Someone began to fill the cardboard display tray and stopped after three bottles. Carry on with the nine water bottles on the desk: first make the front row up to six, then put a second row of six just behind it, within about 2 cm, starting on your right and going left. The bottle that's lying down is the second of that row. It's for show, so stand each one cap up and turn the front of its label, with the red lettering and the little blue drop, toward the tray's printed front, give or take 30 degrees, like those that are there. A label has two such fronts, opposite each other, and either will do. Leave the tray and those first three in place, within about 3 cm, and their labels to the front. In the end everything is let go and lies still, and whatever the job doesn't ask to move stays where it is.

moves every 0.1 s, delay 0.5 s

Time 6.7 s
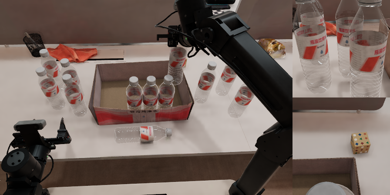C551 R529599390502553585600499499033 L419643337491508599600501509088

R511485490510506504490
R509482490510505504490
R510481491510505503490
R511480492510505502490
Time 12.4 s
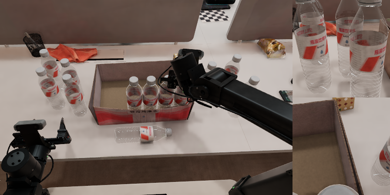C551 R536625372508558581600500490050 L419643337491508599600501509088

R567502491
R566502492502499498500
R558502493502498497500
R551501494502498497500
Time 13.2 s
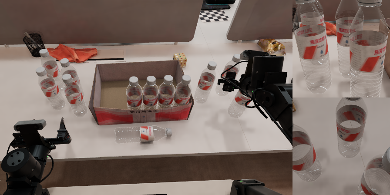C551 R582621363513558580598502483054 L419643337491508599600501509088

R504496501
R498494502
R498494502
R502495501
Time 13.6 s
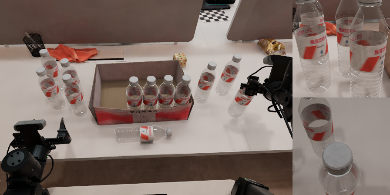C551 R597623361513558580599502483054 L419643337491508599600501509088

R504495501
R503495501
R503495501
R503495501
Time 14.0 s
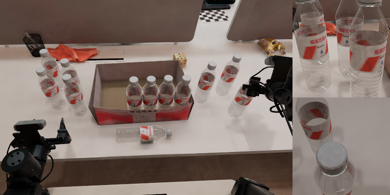C551 R597623361511559580599502485054 L419643337491508599600501509088

R504495501
R504495501
R504495501
R504495501
R504495501
R503495501
R502496501
R501498501
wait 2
R502505509
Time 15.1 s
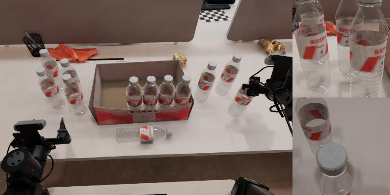C551 R598622361512558580599501484054 L419643337491508599600501509088

R504511517501500499500
R504516524501500499496
R504516527
R504511524501500500491
R504507518501500500493
R502502509501500500460
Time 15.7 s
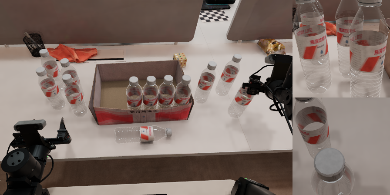C551 R598623363513557581599500484054 L419643337491508599600501509088

R500499504501500500460
R500498502501500499468
R500498502501500499468
R500497502501500500468
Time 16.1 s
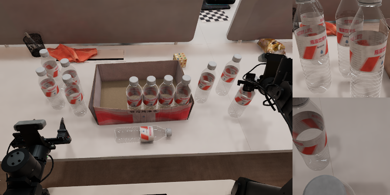C551 R600629372513558581599500484046 L419643337491508599600501509088

R501487504504500499490
R501478507508500498490
R501456508510499497490
R501435509511499497490
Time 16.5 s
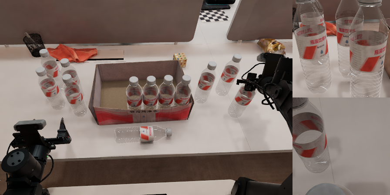C551 R600630373513558581599500484033 L419643337491508599600501509088

R501436508511499497490
R500451506509499497490
R499478503505499499490
R499490503505499499490
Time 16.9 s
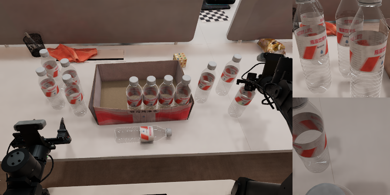C551 R600629373513558580599500484033 L419643337491508599600501509088

R500487505507499498490
R500482506508499498490
R500477507509499497490
R500477507509499497490
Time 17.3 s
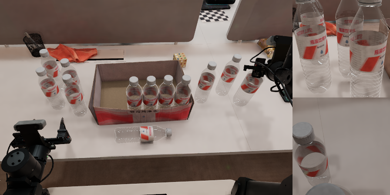C551 R600614374514554583599499484033 L419643337491508599600501509088

R501478507509499497490
R501478507509499497490
R501477507509499497490
R501477507509499497490
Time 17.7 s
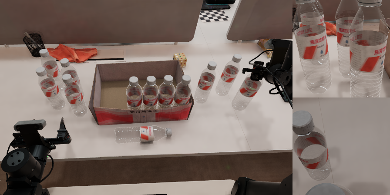C551 R600617374513557581599500484033 L419643337491508599600501509088

R492473503509498498490
R483469500509496498490
R467460492508493499490
R457452487508492499490
R451448482508492500490
R450449480507493500490
R450453479505493501490
R451455479505494502490
R449459481505494502490
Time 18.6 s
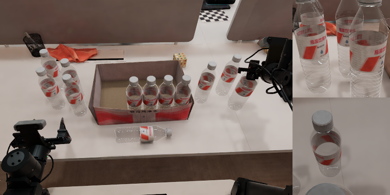C551 R589611370508557582600500491033 L419643337491508599600501509088

R448462483504495502490
R445471488505495503490
R444477491506496504490
R442482495506497504490
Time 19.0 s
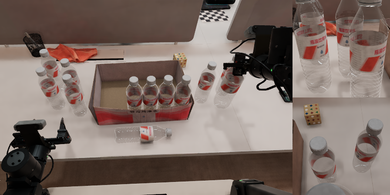C551 R571599362498557582600500502033 L419643337491508599600501509088

R441483497507497504490
R441484498507498505490
R442484499507498505490
R441484501506497505490
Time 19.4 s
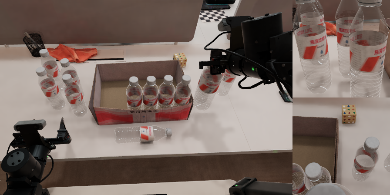C551 R547590354488558581599500515033 L419643337491508599600501509088

R441483501506497505490
R441482502507497505490
R441480503507497505490
R444478508508497506490
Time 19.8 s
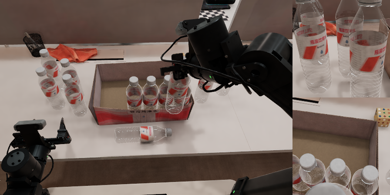C551 R522591350479558579597500526033 L419643337491508599600501509088

R447476512509498507490
R458475522512500508490
R467474529514501509490
R480477539515505509490
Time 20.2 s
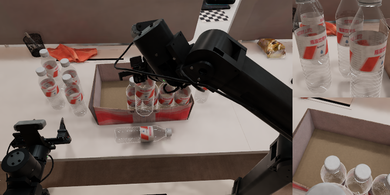C551 R496591349471557577593500536033 L419643337491508599600501509088

R487479546514508510490
R493494546510511508490
R496508542506512506490
R500519531502511504490
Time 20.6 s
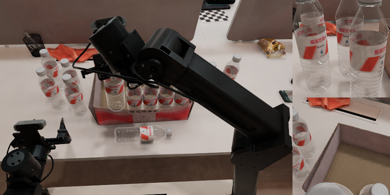C551 R475590352463553577591501542033 L419643337491508599600501509088

R501525522500509504490
R503520511500507504490
R504513505501505505490
R507502500502503505490
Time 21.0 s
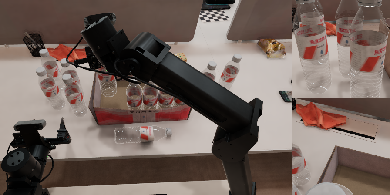C551 R469595368467546583593500537033 L419643337491508599600501509088

R510491498504503504490
R512481499507504505490
R511479499508504505490
R510482499508504505490
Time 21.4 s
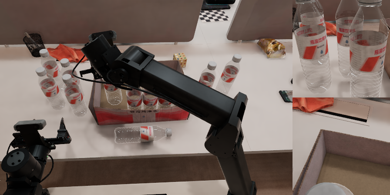C551 R469616373477555580595497530033 L419643337491508599600501509088

R509484499508504505490
R507486502508504505490
R506488505507504505490
R505490506506504504490
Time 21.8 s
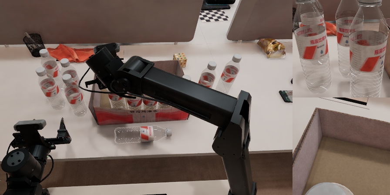C551 R472622371477558578595496531033 L419643337491508599600501509088

R504491505505503503490
R504495503503502503490
R504499501501501502490
R503503500500500501490
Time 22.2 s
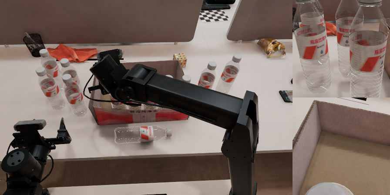C551 R473626369477557578595496531033 L419643337491508599600501509088

R502508499499500500490
R502504500
R501500500500500500490
R501501500
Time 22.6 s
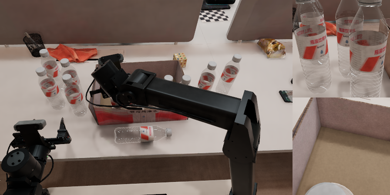C551 R474629368477558578595497531033 L419643337491508599600501509088

hold
hold
hold
hold
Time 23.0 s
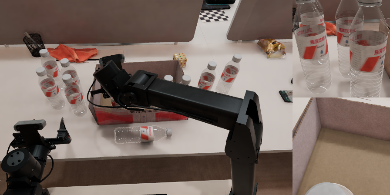C551 R474629368476557578595498531033 L419643337491508599600501509088

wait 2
R501501500500500500518
R501501500500500500518
R501501500500500500515
R500498500
R500497500
R500497500
R500497500
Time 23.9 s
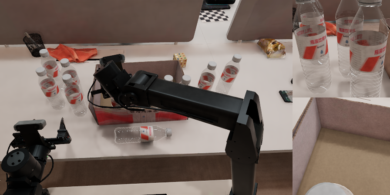C551 R474630368476557578595498531041 L419643337491508599600501509088

R502485496500501501500 L504494507495500500500
R503473492 L507487514491500499500
R517468492499505501500 L514467530484498498490
R532470495497508500500 L519455542476497497490
R554481503495513498500 L519459541475497497483
R569489509494515498500 L515473532475497498488
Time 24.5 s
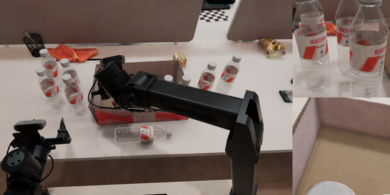C551 R474630368476558578595498531050 L419643338491510599600501509088

R579496514494517498505 L512485521478498499487
R579500514493517498505 L509488515483498499492
R577503514493516499500 L505494508488498499493
R577505513492515499500 L503496504492499499500
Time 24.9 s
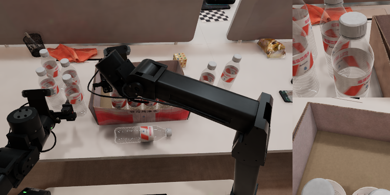C551 R483618366481560578597501524050 L426627353492537592600501509072

R577506512492515500500 L500501498497499500500
R577508511492515500500 L498504495501500500500
R571512509492514500500 L498503496
R565514507492513500500
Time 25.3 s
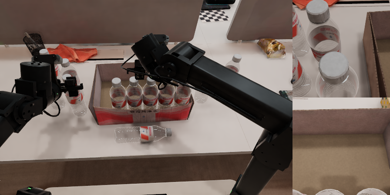C551 R511616373497565576600500503054 L430621361491556583599501510059

R551513504493510500500 L500498500
R540511502495507501500
R524508500497504501500
R515504500498502500500
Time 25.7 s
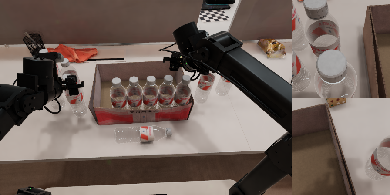C551 R545618380515572568597501478055 L431622360491559580599501511057

R501501500
R495499499500499500500
R494499499
R498500499
